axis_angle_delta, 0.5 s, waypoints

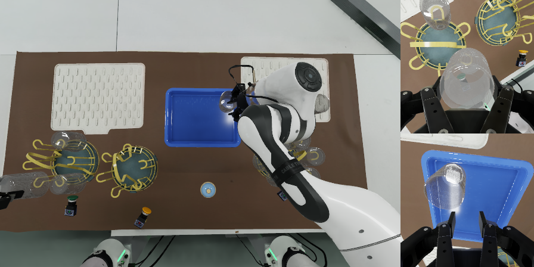R 625 -130 153, 5 29 -95, -99 -7 -8, 40. L 365 513 300, -1 -24 -97, -47 -85 22, 69. Camera 449 -1 856, 12 -2 -99, -1 -100 2

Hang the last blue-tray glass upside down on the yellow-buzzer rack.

right position: 1.4 -1.3 -1.7; rotation: -0.99 -0.08 0.14 6.1; gripper: 4.0
left position: -1.0 3.4 -0.1; rotation: 0.99 -0.08 0.06 9.8; gripper: 2.8
